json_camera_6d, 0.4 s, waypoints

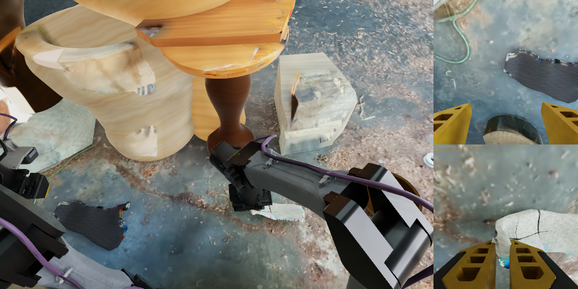R 96 166 681, 18 53 83, 98 -13 -13, 9. L -478 122 619, -3 50 87, 100 0 4, 70. Camera 712, -8 -56 -82
{"right": {"position": [0.096, 0.166, 0.681], "rotation": [-0.041, -0.841, 0.539, 0.984, -0.129, -0.126], "gripper": 0.009}, "left": {"position": [-0.478, 0.122, 0.619], "rotation": [-0.019, -0.867, 0.498, 0.999, -0.002, 0.035], "gripper": 0.070}}

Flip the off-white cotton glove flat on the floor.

{"right": {"position": [0.092, 0.178, 0.696], "rotation": [-0.028, -0.829, 0.558, 0.972, -0.152, -0.177], "gripper": 0.000}, "left": {"position": [-0.478, 0.122, 0.619], "rotation": [-0.019, -0.867, 0.498, 0.999, -0.002, 0.034], "gripper": 0.070}}
